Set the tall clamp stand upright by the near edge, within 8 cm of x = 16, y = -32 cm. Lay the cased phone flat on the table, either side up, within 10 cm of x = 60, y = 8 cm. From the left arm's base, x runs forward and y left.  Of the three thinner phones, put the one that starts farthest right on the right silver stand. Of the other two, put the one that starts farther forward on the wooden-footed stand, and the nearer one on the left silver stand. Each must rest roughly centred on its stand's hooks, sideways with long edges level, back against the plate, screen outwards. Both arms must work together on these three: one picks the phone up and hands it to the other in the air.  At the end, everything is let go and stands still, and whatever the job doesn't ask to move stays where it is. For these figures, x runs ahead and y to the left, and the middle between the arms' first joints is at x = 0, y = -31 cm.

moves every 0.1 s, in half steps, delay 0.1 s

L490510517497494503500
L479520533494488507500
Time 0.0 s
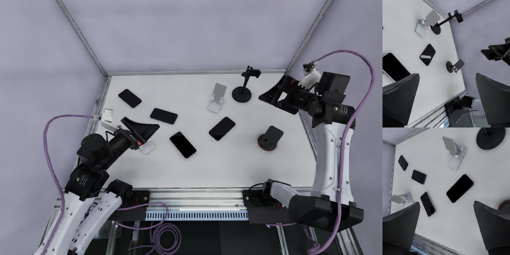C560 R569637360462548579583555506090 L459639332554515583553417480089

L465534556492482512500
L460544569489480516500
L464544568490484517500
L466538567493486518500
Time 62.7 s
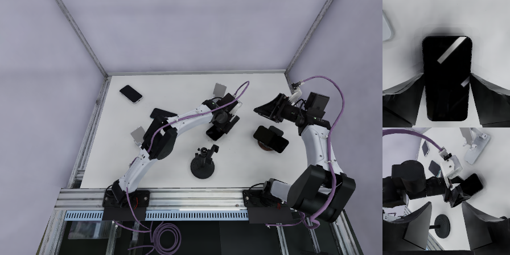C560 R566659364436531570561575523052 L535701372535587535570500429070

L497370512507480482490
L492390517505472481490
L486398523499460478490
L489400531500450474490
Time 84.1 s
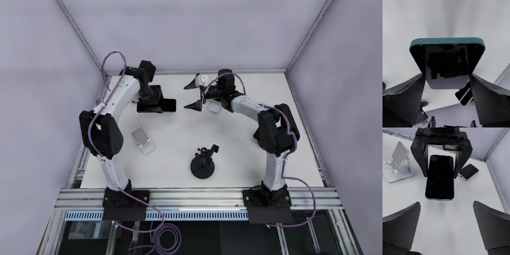C560 R487664387400507501499469595089 L457674386505597522499478597070

R473550509492502497500 L503490507506498499490
R473546509493502499500 L500504504
R478540509495502498500 L501508502
R483534512 L500508500
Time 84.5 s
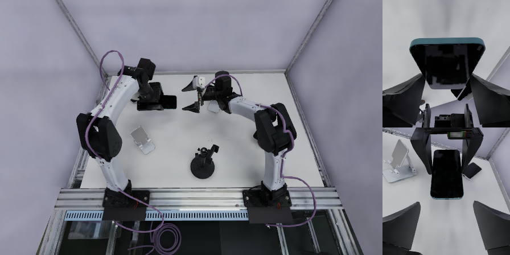C560 R484667386400508501499471596089 L458671387505596528498472596070

R488530512 L500508500
R490530513 L500508500
R491532510 L500508500
R491534510 L500506500
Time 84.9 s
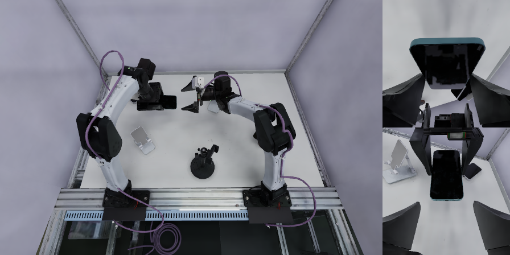C560 R484667387400507501499470596089 L458671387505596528498472596070

R491532508 L500506500
R493520505 L500506500
R496504502 L500506500
R498492501 L500506500
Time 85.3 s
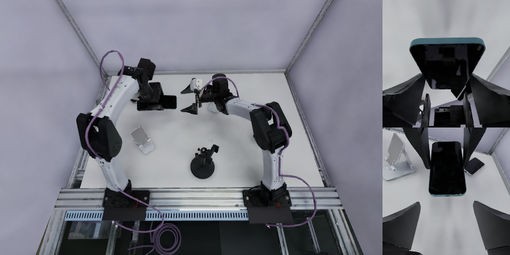C560 R483672388400509502500474596089 L458671387505596528498472596070

R500490500 L500506500
R500492500 L500504500
R502496499
R502496499
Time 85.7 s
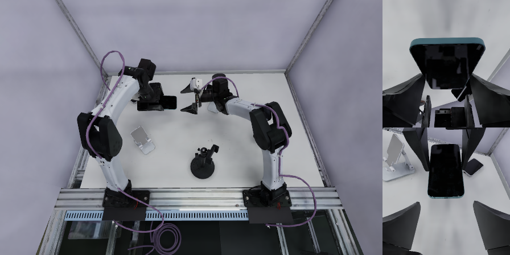C560 R482672388400509502500473596089 L458672387505596527498473596070

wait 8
R484500498
R470504500497500499500
R457508501
R451520502
R460540504491502495500
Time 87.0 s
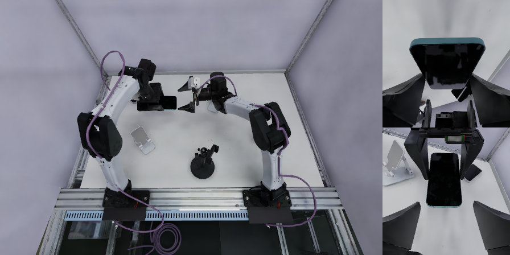C560 R478668388400507501499470595089 L458672387505596526498474596070

R471550508489504494500
R478548509491506495500
R481538511492506497500
R479534507494504496500
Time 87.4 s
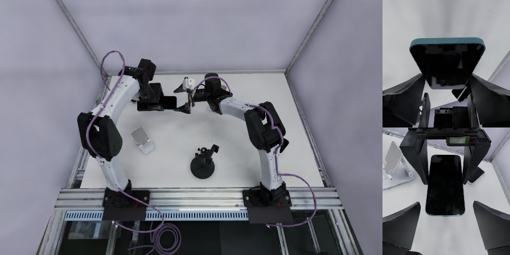C560 R474671388400508501498471596089 L458672387505596526498474596070

R477530508495502498500
R479530507
R481532506495502498500
R485532506495504498500
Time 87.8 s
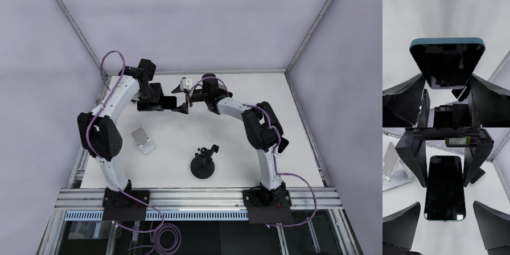C560 R471672388400508501498472596089 L458672387505596526498474596070

R490528507
R492524506
R493522505
R493522505
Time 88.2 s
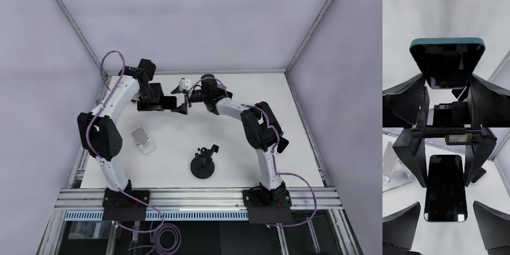C560 R471672388400508501499473596089 L458672387505596526498474596070

R495522504
R497516503
R498506501
hold
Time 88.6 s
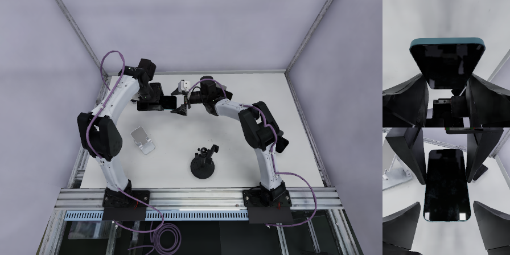C560 R470676389400509502500474597089 L458671387505596527498473596070

R500496500
hold
hold
hold
R502498499500498500460
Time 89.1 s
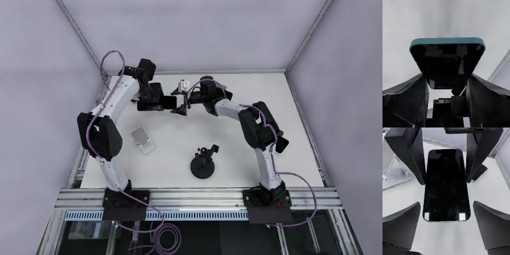C560 R470676389400509503500474597089 L458671387505596527498473596070

R502498499500498500460
R500498500500500500460
R500498500500500500460
R500498500500500500460
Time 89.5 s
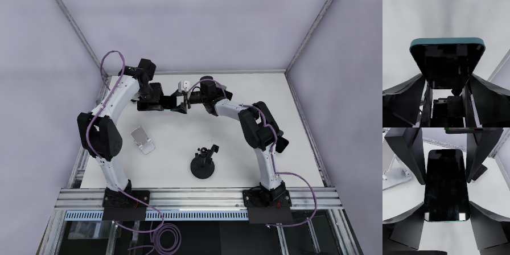C560 R470676389400509503500474597070 L458671387505596527498473596070

R500498500500500500460
hold
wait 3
L502500499502500499521
L502500499502500499521
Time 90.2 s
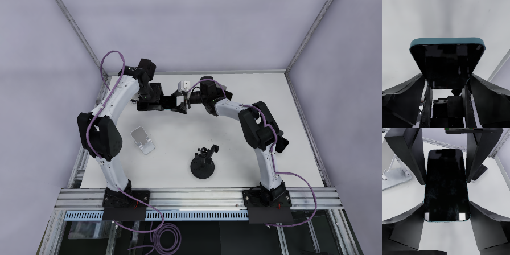C560 R470676389400509503500474597070 L458671387505596527498473596070

L500500500500500500520
R501496502
R499494503
R499492503
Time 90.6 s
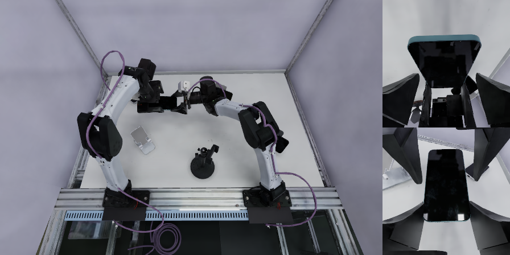C560 R470676389401510502500475597070 L458671387505596527498473596089

R499492503
R514500496511496500490 L499482492
R527508491517492499490 L496462486
R544520481525488498490 L492436475501502502500
R560532468529484496490 L488418466501504502500
R566528467529482496490 L483422460499506503500
R576512463539478500490 L468430451504520509500
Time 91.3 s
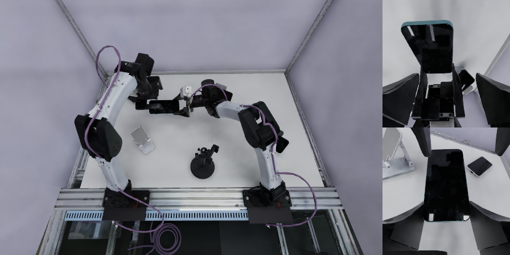C560 R474683387401513499495470595070 L458662387506595530498470595089

R577496456549472503490 L455446445508532514500
R561486454541474504490 L460468452504530514500
R539490444542470506490 L450482459507534517500
R520498435542466506490 L448500461507540521500
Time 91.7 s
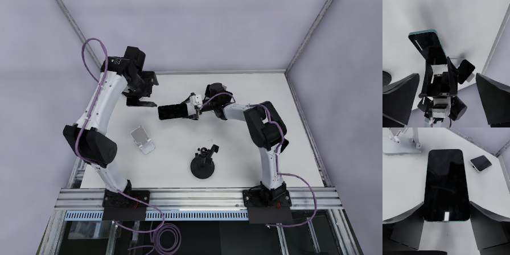C560 R483686385401514494488454588070 L454651381507593537509463592089

R493504418544460507490 L452512464505540522500
R469502409543458510490 L458506474508538518500
R445490408540460511490 L476502489508528514500
R428486405534460514490 L488508497506518508500
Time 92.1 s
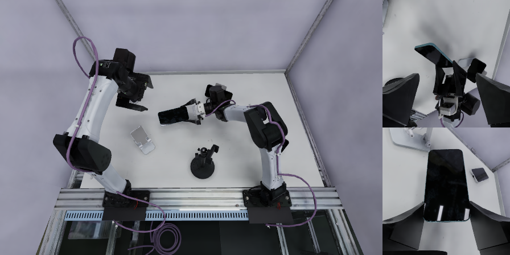C560 R482688379402515485479437575070 L447649376505592539526461588089

R428484413529462512490 L496514500501512506500
R429484426527466512490 L496516502500508504500
R429482441525470513490 L496514502
R424486446523472512490 L496514502
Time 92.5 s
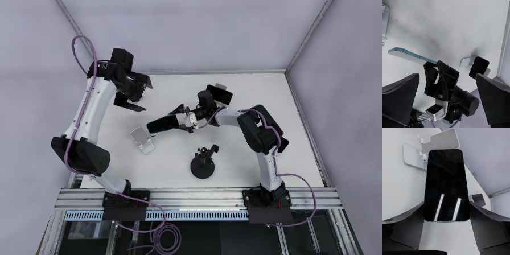C560 R469685368405514472471425560070 L447649376505591540532460586089

R447498458515478509490 L496512500
R447502458512480508490 L496508502
R452500464512482508490 L496502502
R448496466513482510490
